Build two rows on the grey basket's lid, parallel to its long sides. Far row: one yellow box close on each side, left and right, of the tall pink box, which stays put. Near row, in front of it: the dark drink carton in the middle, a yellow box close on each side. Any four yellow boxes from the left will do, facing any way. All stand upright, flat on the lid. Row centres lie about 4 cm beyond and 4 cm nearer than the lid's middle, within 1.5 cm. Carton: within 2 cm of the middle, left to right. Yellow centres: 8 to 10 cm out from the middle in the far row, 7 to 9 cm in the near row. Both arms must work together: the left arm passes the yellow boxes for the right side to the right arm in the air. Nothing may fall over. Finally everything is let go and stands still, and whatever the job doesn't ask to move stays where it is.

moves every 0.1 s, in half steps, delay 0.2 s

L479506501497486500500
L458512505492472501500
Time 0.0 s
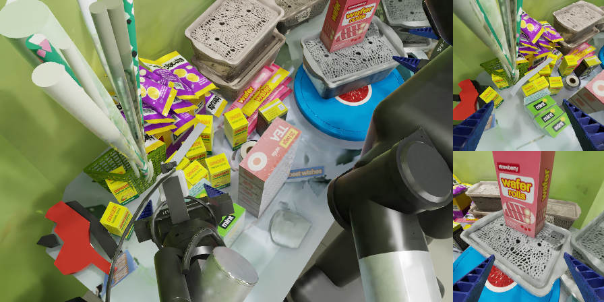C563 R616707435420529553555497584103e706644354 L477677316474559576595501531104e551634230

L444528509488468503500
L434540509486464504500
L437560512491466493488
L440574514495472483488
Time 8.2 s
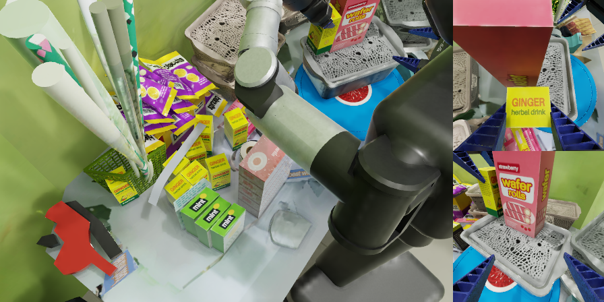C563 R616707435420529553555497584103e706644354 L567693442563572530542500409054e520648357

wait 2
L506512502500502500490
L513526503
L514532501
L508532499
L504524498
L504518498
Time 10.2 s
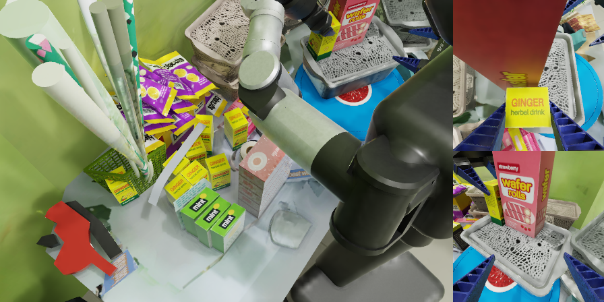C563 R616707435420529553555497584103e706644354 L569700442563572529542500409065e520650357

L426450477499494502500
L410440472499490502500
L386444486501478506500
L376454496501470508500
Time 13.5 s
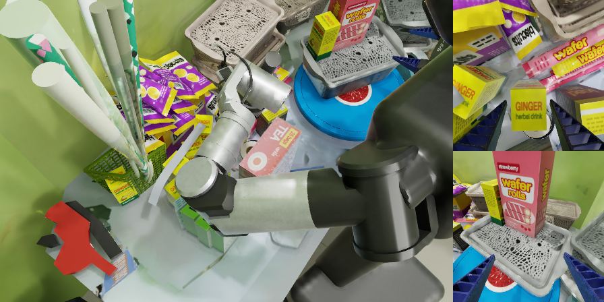C563 R616707435420529553555497584103e706644354 L506738391484593533589500545066e494665310

L500500500500500500482
L501500498500500500490
L501500498500500500490
L500500500500500500490
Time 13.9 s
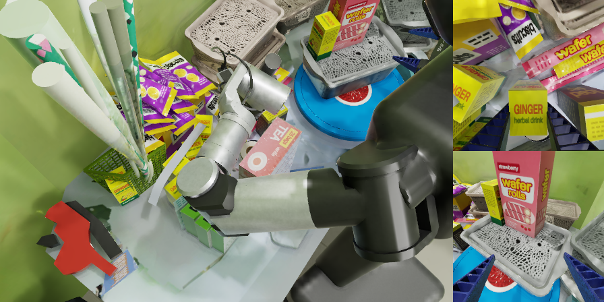C563 R616707435420529553555497584103e706644354 L506739391484593532589500545046e494666310

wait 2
L496480499500506500490
L490462500502512501490
L492436504503532505490
L502426501503552505490
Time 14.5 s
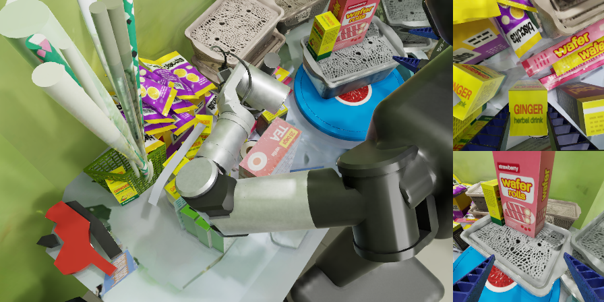C563 R616707435420529553555497584103e706644354 L506736391485593532590500543046e493664309

R474500487500488503500 L510418503505562507490
R449500475502478507500 L517420501505566507490
R414500457501460511491 L535416507505566504490e490466497
R389500443499444514491 L545412510500566503490e494474513
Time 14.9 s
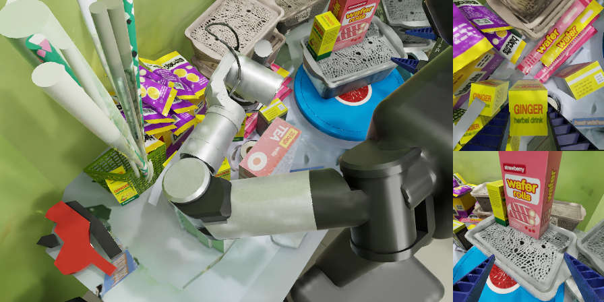C563 R613707433417527549550497586103e706645358 L507722390495593537600503504046e489654306

R383494432498440512479 L568416521500568500490
R383492425499440507483 L580424528501566498490
R383486422501444506485 L584442529498566499490
R386484425503450502493 L583456530497568500490
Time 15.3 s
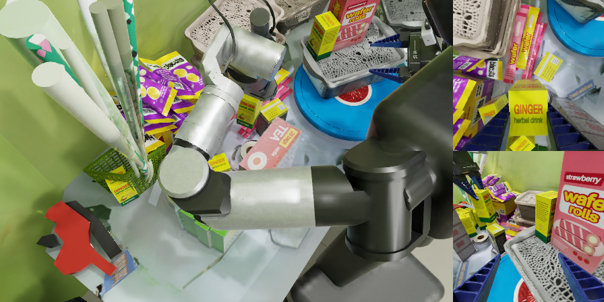C563 R590707420403520513513501599083e705650381 L519705392514593535589504454046e488648310

R397490444503466500500 L584466529496568499490
R406492461502480501500 L583472530496566499490
R424494470500488500500 L588474531496560499490
R437496480500494500500 L593474531496556499490
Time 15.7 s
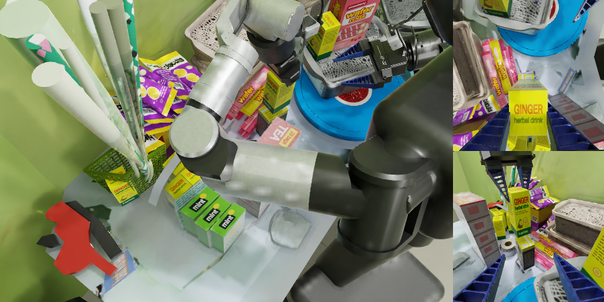C563 R565704406403518482482500598073e693656407 L539696398531593519549502413046e494645329

R451498484 L575480524498536499490
R459498488 L556488516500516500490
R478500493 L528496507500508500490
R494500498 L509498502e503486505
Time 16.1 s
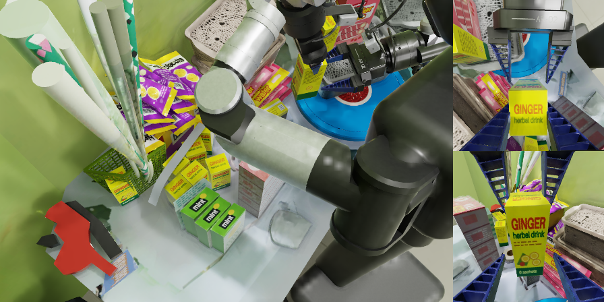C563 R555704403404519480480500598073e685660415 L554692403535593509524500403046e502642343

Le498488499
hold
hold
hold
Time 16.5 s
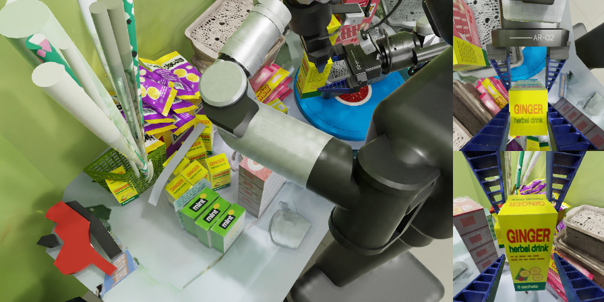C563 R554704403404519480480500598073e683661416 L556692403535593508522500402046e503641344

R500498497500498500477
R499498494500498500477
R501500496500500500473
R500500497500500500483
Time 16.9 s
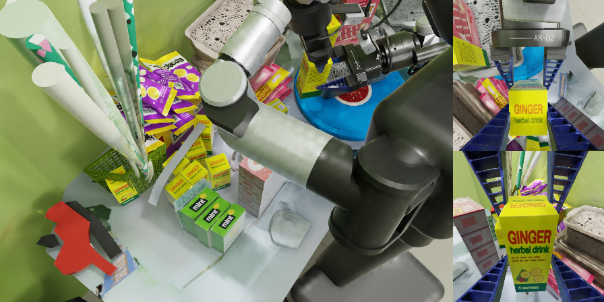C563 R554704402404518479479500598056e683661416 L556692403535593508521500402046e503641344

R501500496500500500488
R500500497500500500488
R500500497500498500488
hold
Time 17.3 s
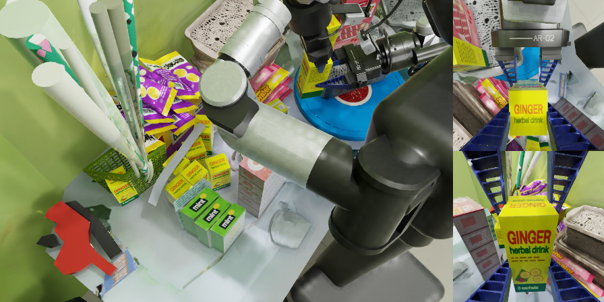C563 R554704402404518480479500598046e683661416 L556692403535593507521500402046e503641344

hold
hold
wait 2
L502498501500500500520
L502498501500500500520
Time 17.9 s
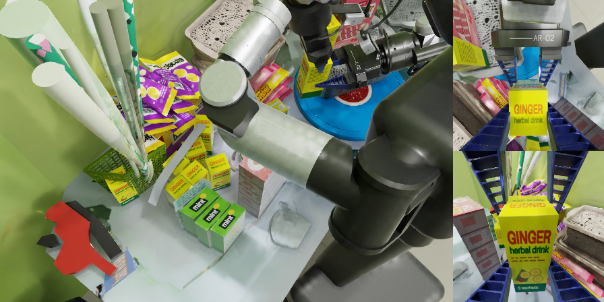C563 R554704402404518479479500598046e683661417 L556692403535593507521500402046e503641344

L479492491500488500513
L455488482500478500500
R525500510500504500490 L436498472499456502500e453484434
R549500519500508500490 L432512464499438502500e448490418
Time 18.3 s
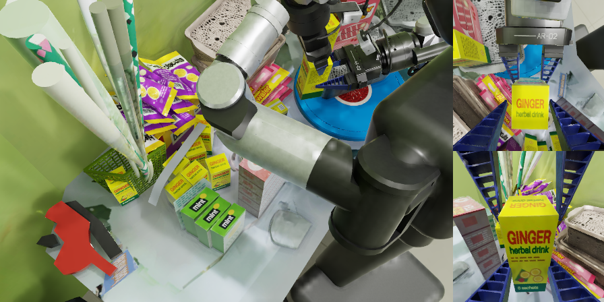C563 R554704402404518479479500598046e685660414 L551690402534593511530501404064e499640339

R571502546502530497490 L431528458499432502500
R582498567505550497490 L438534459500430500500
R576496581506564499490 L444536458497430500500
R568496592506572499490 L447536458497430500500
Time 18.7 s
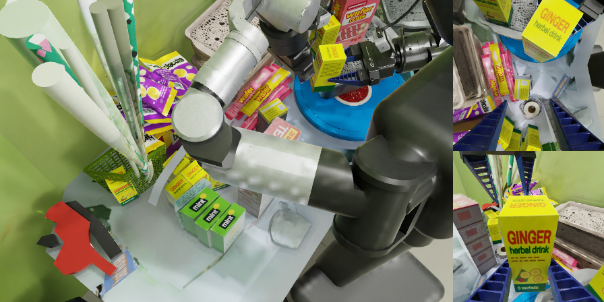C563 R565704409402519494493498600046e693659404 L539693396526593525569500428064e492639326

R583492591503566500490 L448540459498430499500
R603488586502558501490 L450542460497428498500e491526450
R620492574499542502490 L451542459495428496500e497530459
R628492561495528503490 L451540459495430496500
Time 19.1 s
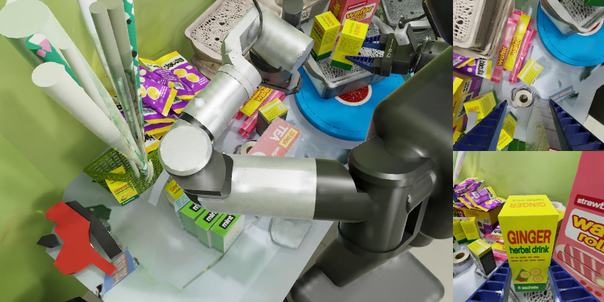C563 R581702427410519540540494592046e701664373 L527700389510593534597499476064e487640313

R622502568495538503490 L448540459494430498500
R609510579494550501490 L450540457492428497500
R561518571496558502490 L451540456494428495500
R522522563499564502490 L450540457494428495500e505528478
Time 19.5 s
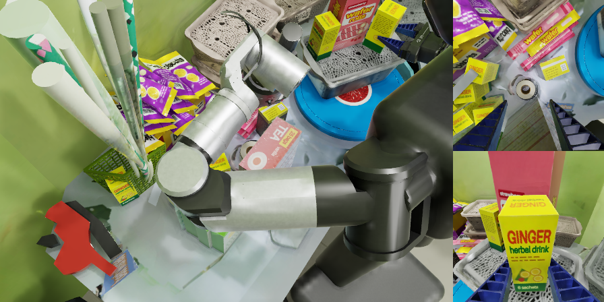C563 R605701442425518563564498577046e699661352 L516708382494594533595496531064e487645306

R487512548498548506490 L451540456492428497500e504530485
R480506545498530506490 L455538460492428497500
R487500526500514503490 L460536458492428497500
R495500506 L464536456491428498500
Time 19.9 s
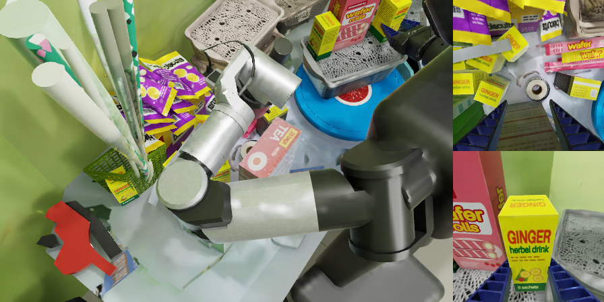C563 R610705455454519587588499547046e684678341 L505716373481596522564495577064e488650302

L466536455491428498500
L469536455492428497500
Re511496509 L472532455495430496500e499500492
Re513496510 L476528456495432496500e499492489
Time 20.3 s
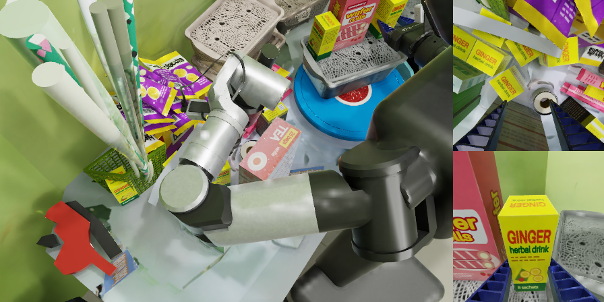C563 R609705457457518588590500544046e680682342 L498723365476597505513498599064e488653302

L480520464497450498500
L488516473498464499500
L495510483498480499500
L498504493e497492500
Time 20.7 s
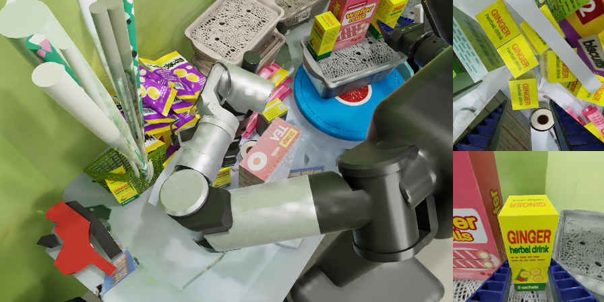C563 R609705457457518588590500544046e681682343 L494728358478597494470499595064e488653300

Le498490503
L498500496
L501500496
hold
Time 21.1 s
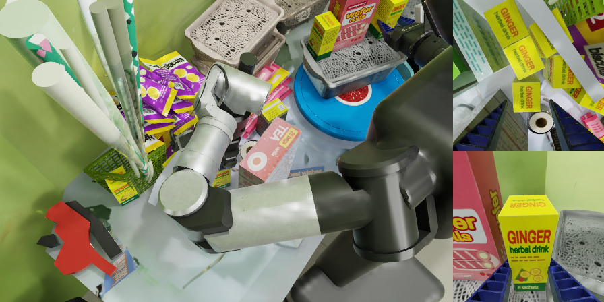C563 R609705457457518589590500543046e681682343 L493729357479597493465500594065e488653299

hold
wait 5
R495506509 L499514502
R489510520 L498528503
R489512524 L500534503
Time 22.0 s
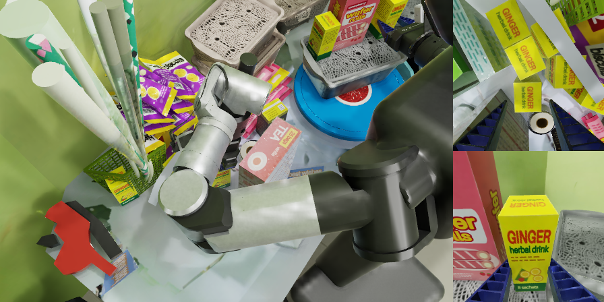C563 R609706457457518589590500543046e681682344 L493729356479597492465500594065e488653299

R491514524 L502532501
R496518515 L503530502e501500506
R499520504 L503528502e499498507
R502516501 L497524500
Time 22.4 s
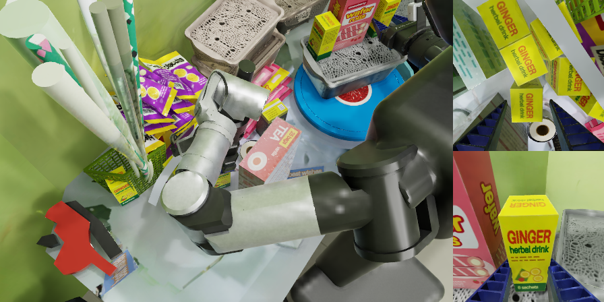C563 R607709461457518588590500544046e680685348 L493735357479597492465500594065e489655300

R502512501e505498507 L499524502
R502504501e508496509 L504516498500500500471
L505506497500500500471
L504500498500500500483
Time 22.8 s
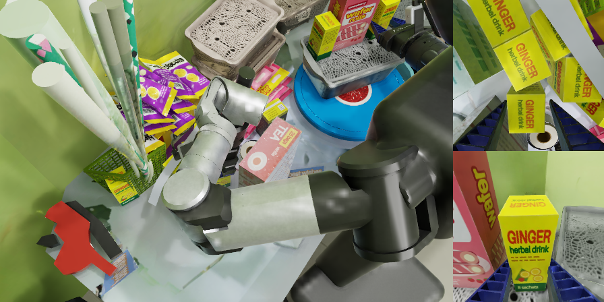C563 R607711462458518589590500543046e679686349 L493740356479597492464500593058e489656300

L501500498500500500489
L500502500500500500489
L500502500500500500489
R500502500500500500514 L502492507500512500490
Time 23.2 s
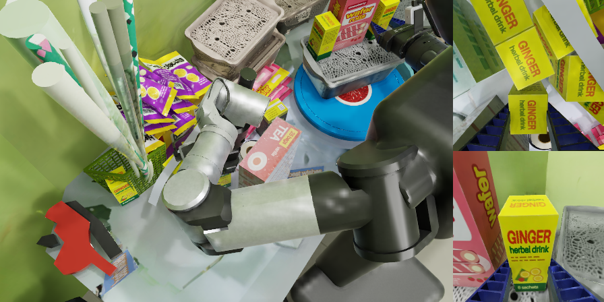C563 R607712462457518589590500543046e679686349 L493740356479597492464500593047e489656300

R500502500500500500513 L507484513500524500490
R500502500500500500508 L514468524502542501490
L519456531500556500490
L523450536501564498490
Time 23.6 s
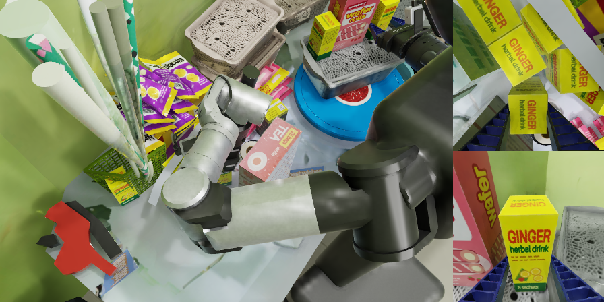C563 R607712462457518589590500543058e679686349 L495737358477597496482500598047e489654301

L523448539502568501490
L526446541502570501490
Re510496510 L526446541503570500490
R509494479e514482486 L525448543503568500490
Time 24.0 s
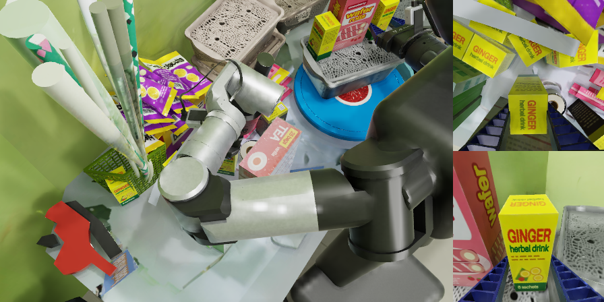C563 R607712462457518589590500543058e680685348 L500726366478597506533501594047e487648303

R519490456 L528448542502568501490
R529486441 L532450543503570500490
R531484435499498502500 L535452546503570500490
R485490432499470502500 L541458545503568502490e504498527
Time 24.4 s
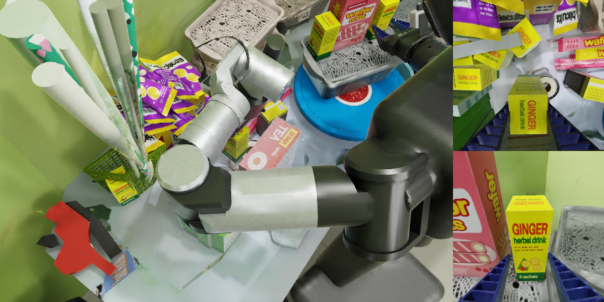C563 R609710456457518589590500544058e682681344 L505717372484598515572501570047e487644306

R441496433499446502500 L548464546504568501490e505504532
R423502429500436500500 L556468542503570500490
R422506425502432501500 L556468545503568500490
R420506421500430500510 L562468547503568500490
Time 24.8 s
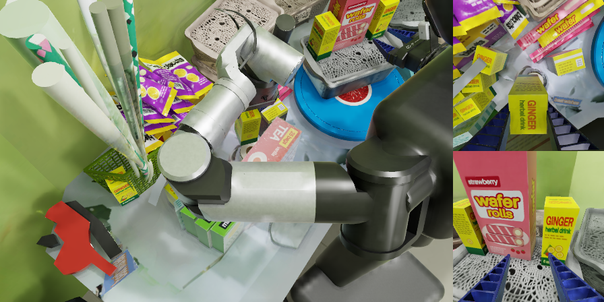C563 R602707441434517574575501566058e690671343 L514709380493597522597501523047e487642312

R419506418500432497510 L562468547503568500490
R423506416501430496509 L562470544500570500490
R432506415501430493505 L559474542500568500490
R426504423500436490500 L556476539500568500490
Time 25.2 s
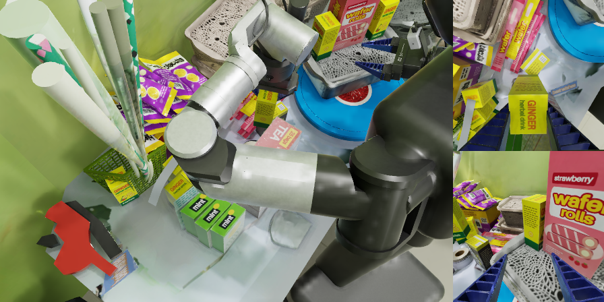C563 R583708422405516525526501597069e700664372 L529702390507597522593501464047e491641323

R413502426500442490500 L552478534500568500490
R417504444502460494500 L549478531500566500490
R426504462501476496500 L547480527497566500490
R440504473500486497500 L554482528497564500490
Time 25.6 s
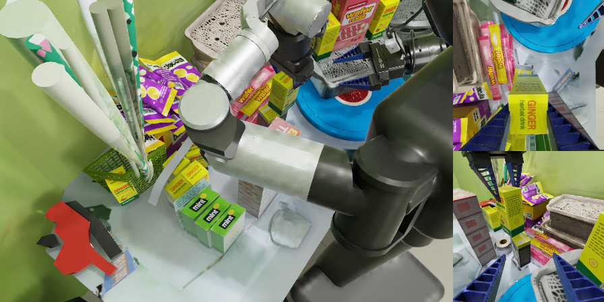C563 R568708408403521489489500599071e695661400 L539698396516597517567501426047e495639334

R451504481501492498500 L560482530500562500490
R462506487 L558484523500540500490
R466504491 L555486518500520500490
R482504496 L531492509500510500490e518478519
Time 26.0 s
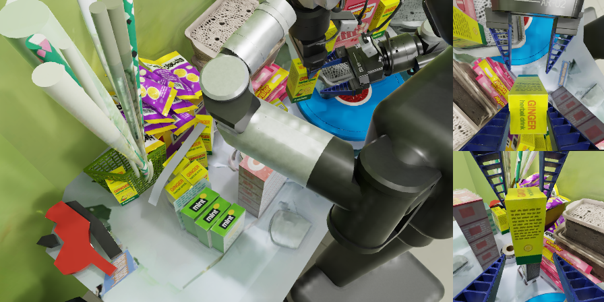C563 R555708403404522480479500598071e685663413 L551695402521597507528500404047e503637345

L508498503e503482502
R503504502 L495500503
R503504502
R503502502
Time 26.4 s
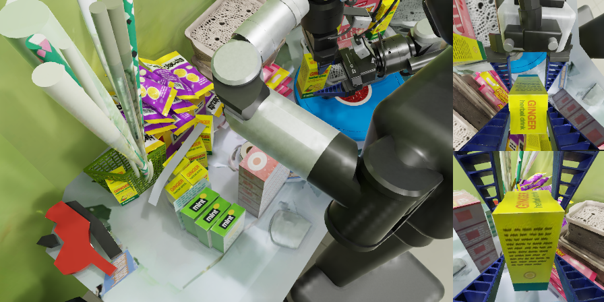C563 R552708402405522479479500598071e681663417 L556694403522598505522500402047e506635349

R502502501
hold
hold
hold
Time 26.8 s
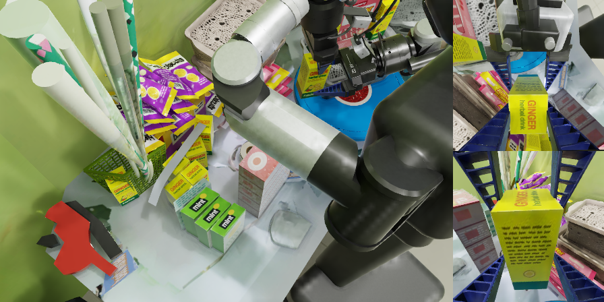C563 R552708402405522480479500598071e681663417 L556694403522597505522500402047e506635349

hold
R500500500500498500479
R500500500500498500479
R500500503500500500473
R500500500500500500483
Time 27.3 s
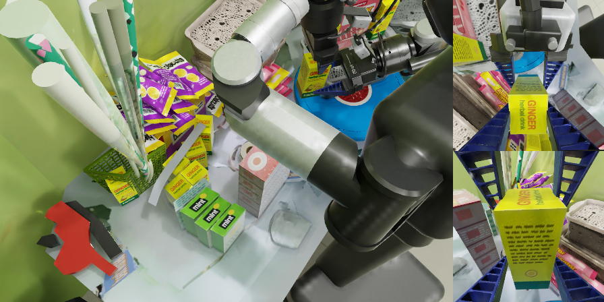C563 R552708402405522479479500598057e681663417 L556694403522597505521500402047e506635349

R500500497500500500488
R500500500500500500488
R501500498500500500488
hold
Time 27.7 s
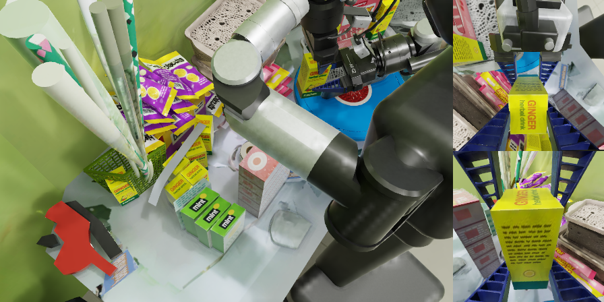C563 R552708403405522480479500598047e681663417 L556693403522597505521500402047e506635349

L500500500500500500519
L500500500500500500519
L478494495500498497513
L458488492501496496500
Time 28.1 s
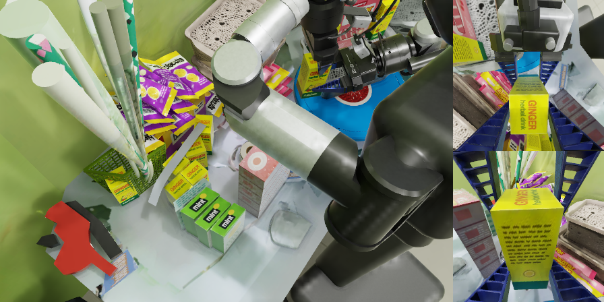C563 R552708402405522479479500598047e682663417 L556693403522597505521500402058e506635348

R522500507 L439526487504484485500e447514438
R543500514500504500490 L434566483509476476500e437546412
R568500536500522500490 L438602482508472473500
R587500551500536500490 L460614486511472470500
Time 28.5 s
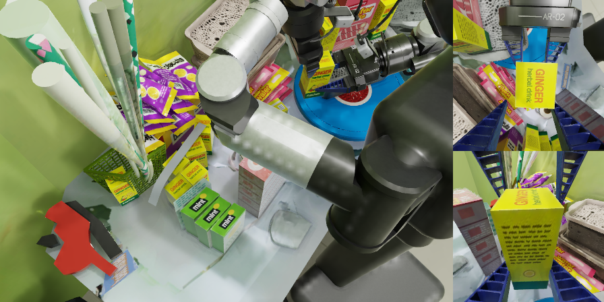C563 R555708403405522480479500598047e685663413 L546696403529595511529502404065e499637340

R587500567498554499490 L467616487509470469507
R579500581500566500490 L470610489510472467507
R586498581499566502490 L478584493510476475500e505574433
R595498580497566500490 L486562492506480482500e511558450
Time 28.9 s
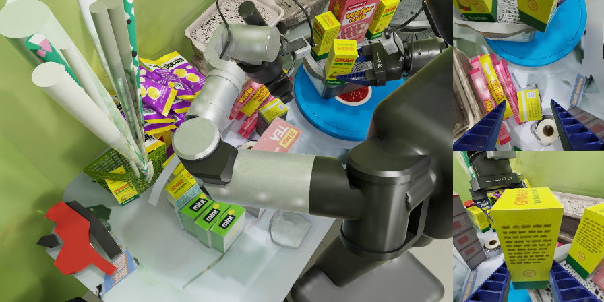C563 R572708415403522510510499599047e698661391 L537718401545585527549502413069e492653321

R603498579498564499490 L498526499505492491500
R607498574500562500490 L501510496
R602502571500560500490
R597506564499558502490
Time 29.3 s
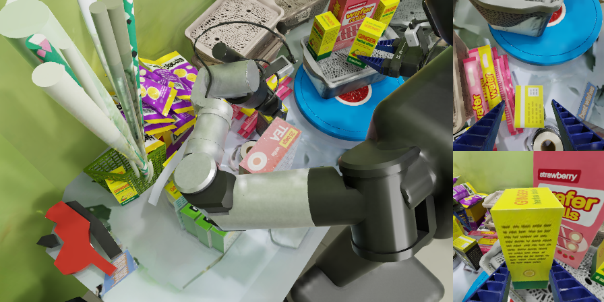C563 R592708432418522553555500584047e701663361 L534729400550579536558500418071e493663312

R571506549500544500490
R548506533500532500490
R522502515500516500490
R505500504
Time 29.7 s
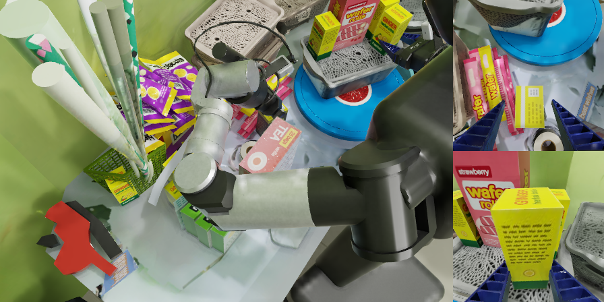C563 R610709444443523579581500558047e693667343 L535729400550579536558500418071e493663312

hold
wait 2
R497510500 L501516498
R497522500 L500534497500502500500
R500528500 L498544496
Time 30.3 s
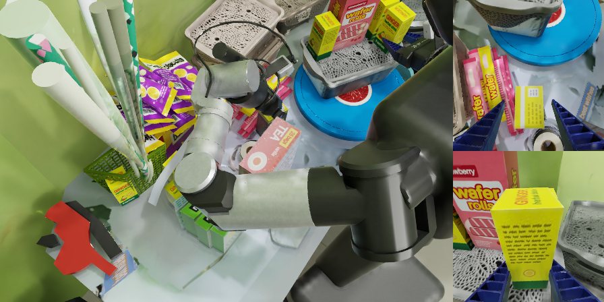C563 R611710445447523581584500555047e690669340 L535730400550579535557500418071e494664312

R502524501 L498544499
R502518501 L500538500
R502512501 L498534499
R502506501 L497518500500500500466
